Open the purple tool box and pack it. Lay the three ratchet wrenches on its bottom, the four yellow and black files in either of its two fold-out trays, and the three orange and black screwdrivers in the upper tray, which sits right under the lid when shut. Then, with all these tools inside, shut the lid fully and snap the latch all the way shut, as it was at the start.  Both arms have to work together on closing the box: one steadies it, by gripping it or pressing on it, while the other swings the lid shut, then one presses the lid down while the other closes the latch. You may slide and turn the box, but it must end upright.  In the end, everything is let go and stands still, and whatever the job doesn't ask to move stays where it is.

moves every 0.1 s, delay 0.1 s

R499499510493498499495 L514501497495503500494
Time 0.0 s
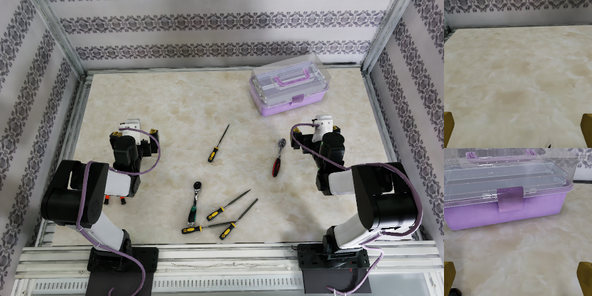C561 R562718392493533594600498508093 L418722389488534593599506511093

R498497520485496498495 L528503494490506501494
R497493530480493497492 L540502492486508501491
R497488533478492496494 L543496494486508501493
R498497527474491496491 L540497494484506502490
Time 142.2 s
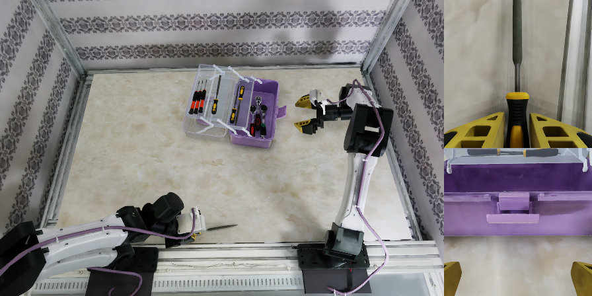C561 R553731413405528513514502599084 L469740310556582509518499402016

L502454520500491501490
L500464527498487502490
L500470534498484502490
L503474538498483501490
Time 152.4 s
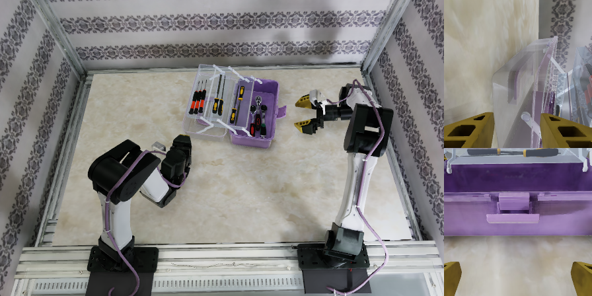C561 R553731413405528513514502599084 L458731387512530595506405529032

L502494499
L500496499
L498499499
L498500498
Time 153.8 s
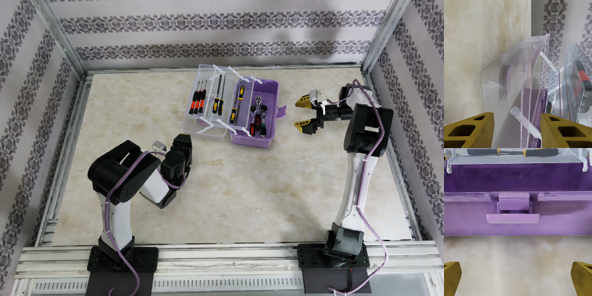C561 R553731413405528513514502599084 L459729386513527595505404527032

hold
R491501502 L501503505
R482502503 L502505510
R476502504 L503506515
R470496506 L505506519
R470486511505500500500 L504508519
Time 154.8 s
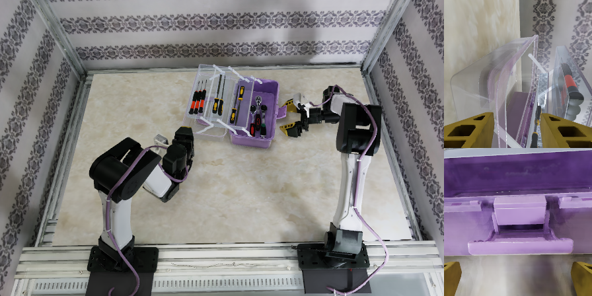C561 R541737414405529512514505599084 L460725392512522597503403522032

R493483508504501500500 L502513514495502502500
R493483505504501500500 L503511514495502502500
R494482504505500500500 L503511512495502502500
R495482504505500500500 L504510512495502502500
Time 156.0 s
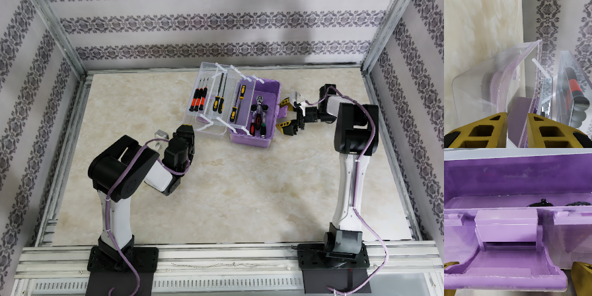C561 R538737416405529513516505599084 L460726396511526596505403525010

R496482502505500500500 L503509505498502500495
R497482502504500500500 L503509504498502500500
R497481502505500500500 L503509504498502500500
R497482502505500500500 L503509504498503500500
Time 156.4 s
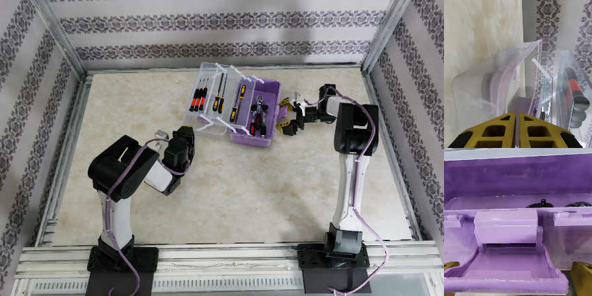C561 R538737416405529514516505599084 L460726396511526596505403525000

R498484502504499500500 L503509504498503500500
R499490503503499500500 L503509504498502500500
R500497501 L502509504
L501506503
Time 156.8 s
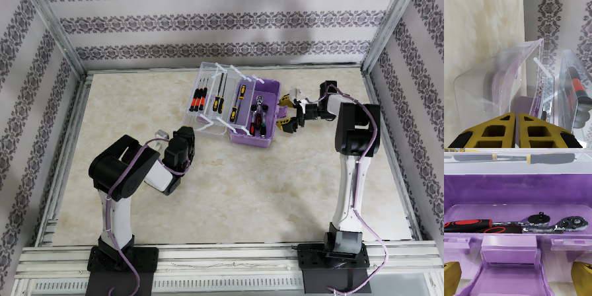C561 R537733416405528514516502599084 L461727396512526596506404526000

L500503502
L500502501
L500502500
hold
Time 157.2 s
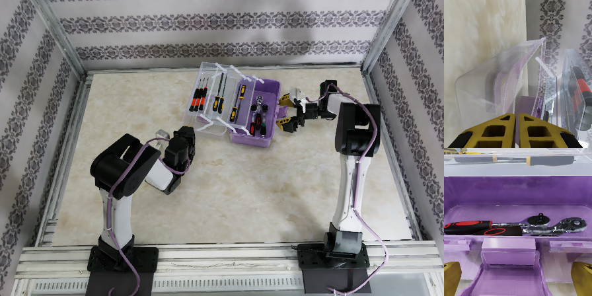C561 R537732416405528514515502599084 L461728397512527596506404526000

hold
R500502500
R500502500
R500502500
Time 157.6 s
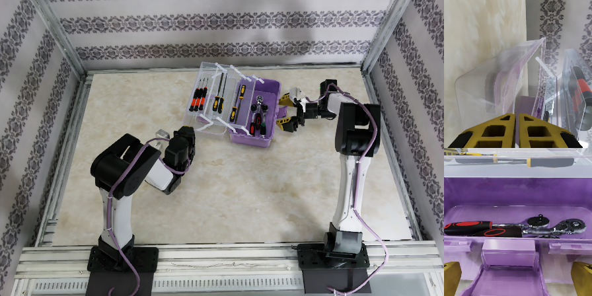C561 R537732416405528514515501599084 L461728397512527596506404526000

R500503500
R500503500
R499503500 L499499498
R499502500 L499497495499501500500
R500502500 L497496492
R500502500 L496495489
R499502500 L495495485499502500500
R500502500 L494494482
R500502500 L494490482500503499534
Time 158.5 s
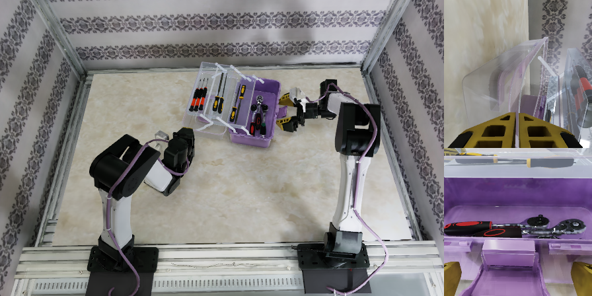C561 R537732416405528514515501599084 L460729395513528595506404528000

R500502500 L495485484502502499534
R500502500 L497480486503502498521
R500502500 L497479488503502498500
R500502500 L498486490503502499500
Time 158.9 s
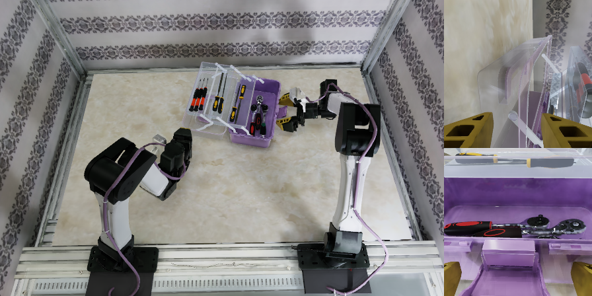C561 R537732416405528514515501599084 L459728391515530594507404529034

R500502500 L499493492
L499499494
L499501495
L499503495
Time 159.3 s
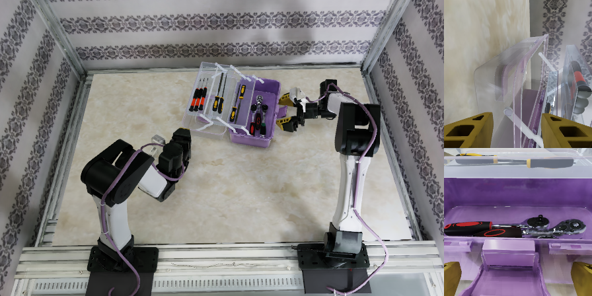C561 R537732416405528514515501599084 L459727390516529595506404528034

L499506495
L499502495
L499498495
L499495495
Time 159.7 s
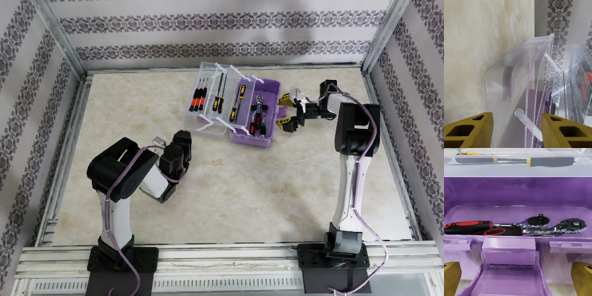C561 R537732416405528514515501599084 L459730390516529594507404529034

L499495495
L499496495
L499497495
L499497496
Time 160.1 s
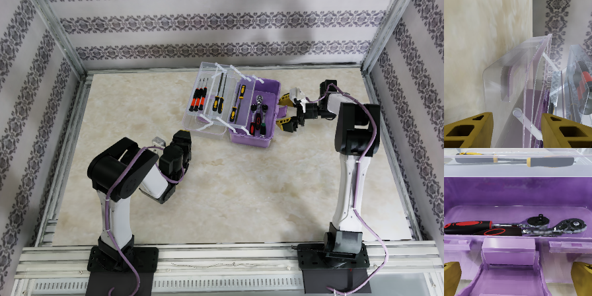C561 R537732416405528514515501599084 L458730390516528595507404528034

L501496498
L501496499
L501496500
L500498500
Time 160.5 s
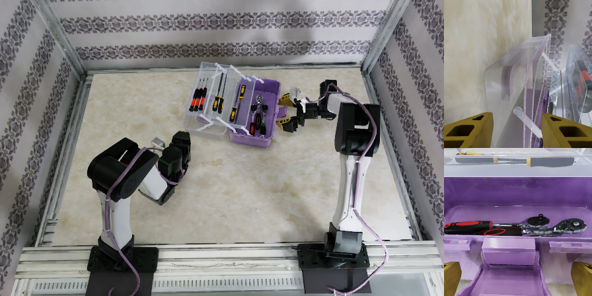C561 R537732416405528514515501599084 L458730389516528595507404527034

L501498500
L501498500
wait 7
L501501506
L501503512
L503503516
L504504520
L503508519
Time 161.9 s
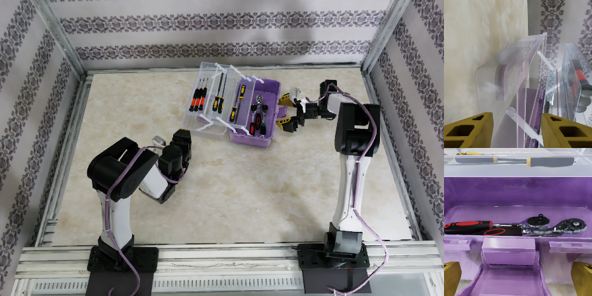C561 R537732416405528514515501599084 L459727392517525595505403524034

L502511517497499501500
L501512515496499502500
L500513515495499502500
L500513514494499503500
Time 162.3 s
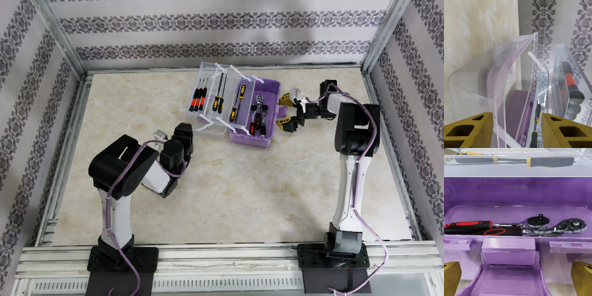C561 R537732416405528514515501599084 L461725396517522596504402522034

L500512514494499503500
L501511514494500503500
L501509513495500503500
L501510510495500503494
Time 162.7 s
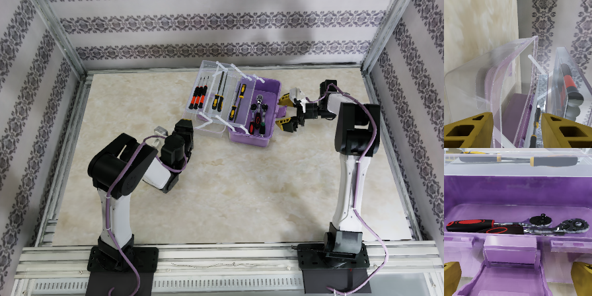C561 R537732416405528514515501599084 L460725399516523596504403523034

L501510507496500502494
L501509505496500502486
L501508505497500501486
L500508505498500501486
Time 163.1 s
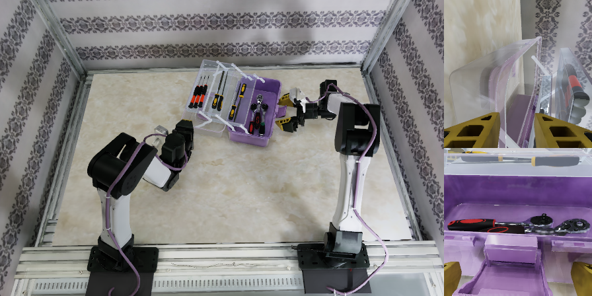C561 R537732416405528514515501599084 L460726399516525595505403525020

L500509505498500501490
L499510503497500501492
L498512502497500501495
L498512502497500502500
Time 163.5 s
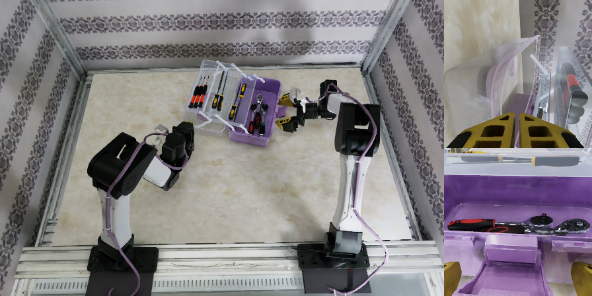C561 R537732416405528514515501599084 L461725400517525595505403524000

L497512501497499502500
L497512501497499502500
L497512501497499502500
L497512501497499502500
L497512501497499502500
L498511501497499501500
L498508502
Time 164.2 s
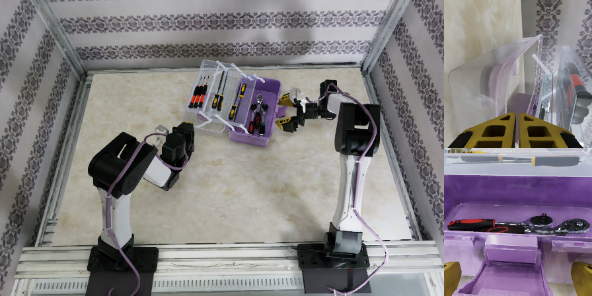C561 R537732416405528514515501599084 L461727400517526595506403526000

L499504502
hold
hold
L500502499
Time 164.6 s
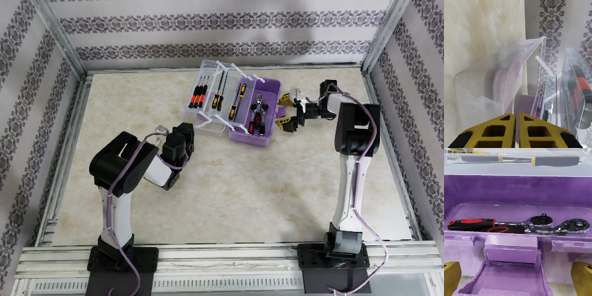C561 R537732416405528514515501599084 L461728400516527595506404527000

hold
L500502499
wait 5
L499500498500503500500
L499498497500505500500
L497498495500505500500
L497498493500503501500
L496499491500502501520
L495500489501501502520
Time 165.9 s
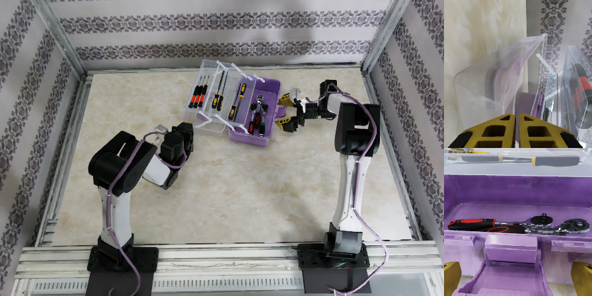C561 R537732416405528514515501599084 L461728401519527594505404527003

L494505489500501502528
L494514489498501503515
L495516491497501504508
L495521490495501505500
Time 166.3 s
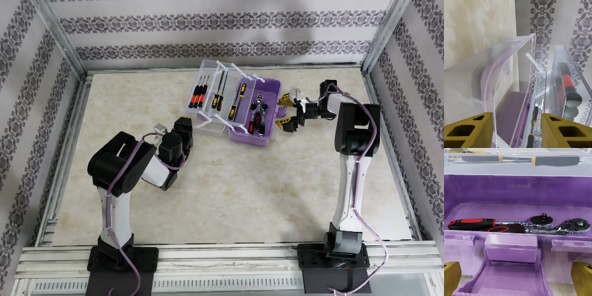C561 R537732416405528514515501599084 L460725400520522596503402522033

L495523490495501505500
L495523490495501505500
L495522490494501505500
L495522490494501505500
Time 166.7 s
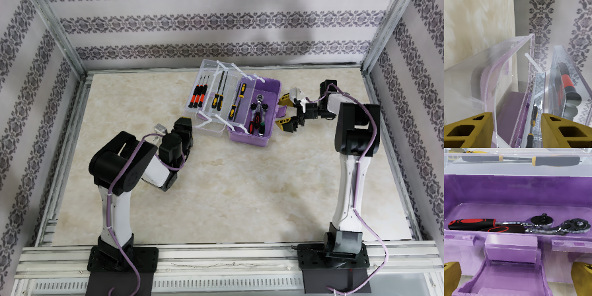C561 R537732416405528514515501599084 L460725400520521596502402521033

L495523490494501505500
L495523490494501505500
L495522491494501505500
L496518493494501505500
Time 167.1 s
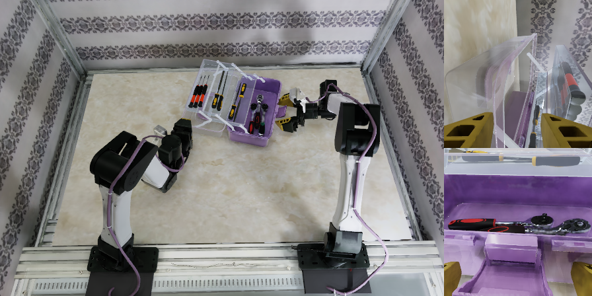C561 R537732416405528514515501599084 L460729399520525595505403524033

L500494501
L503480506506500498500
L503481506506500498500
L502481506506500497500
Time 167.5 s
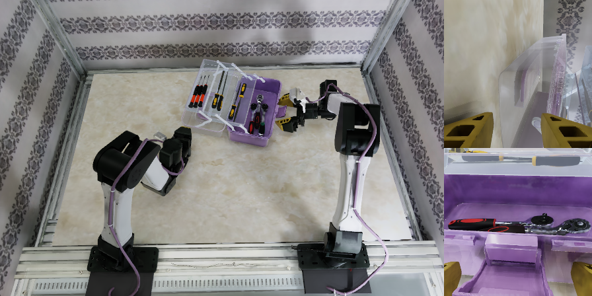C561 R537732416405528514515501599084 L458735396519532593509405531033

L502481506505500497500
L502482506505500497500
L503484505505500497500
L503490504503500498500
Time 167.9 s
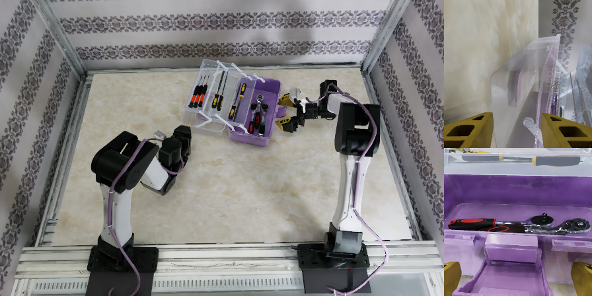C561 R537732416405528514515501599084 L458733397519531593509405529034

L502493503503500498500
L502494503
L502495502
L502495502
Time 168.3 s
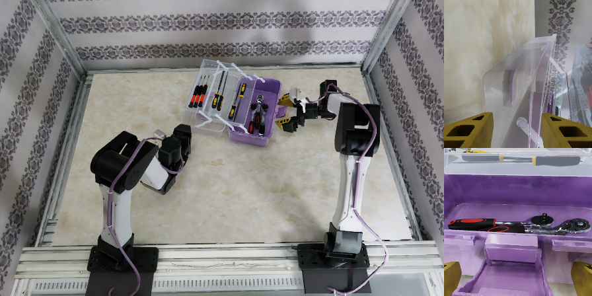C561 R537732416405528514515501599084 L459732397520529594508404528034

L501497501
hold
hold
hold
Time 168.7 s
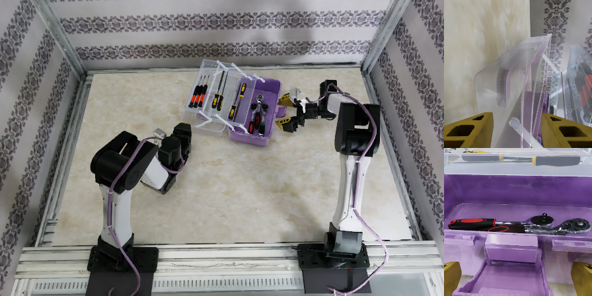C561 R537732416405528514515501599084 L459730398520527594507404526034

L500502499
L500503499
L500503499
L500503499
L500503499
L500503499
L501503501
L501503503
L502502505
L502503506
L501505506
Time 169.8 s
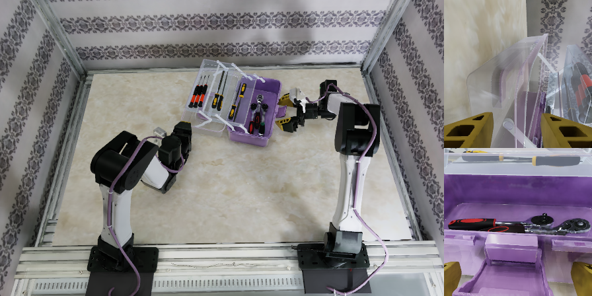C561 R537732416405528514515501599084 L460729399520525595506403524034

L500507506497499501500
L500508505496499502500
L499509505496500502500
L498511503495500502495
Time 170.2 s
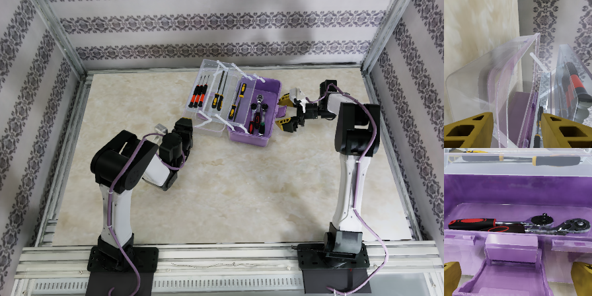C561 R537732416405528514515501599084 L460727401520523595505403522034

L498509504495500502495
L499509504495499502500
L499508503496499502500
L499508502496500502500
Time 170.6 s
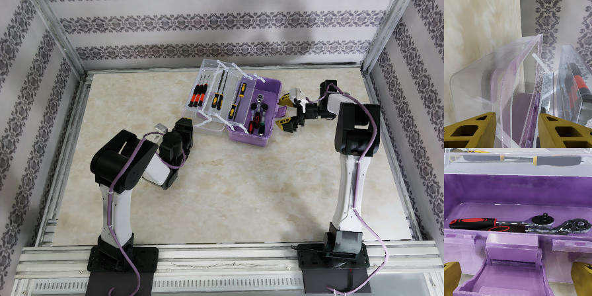C561 R537733416405528514515501599084 L460727402520524595506403523029

L499508501496500502500
L499507501496500502500
L499507501496500502500
L498507501497500501500
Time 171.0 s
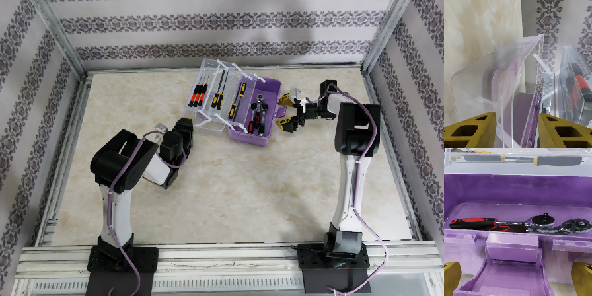C561 R537733416405528514515501599084 L460728402520525595506403524029

L498505500
L498504500
L498503500
hold
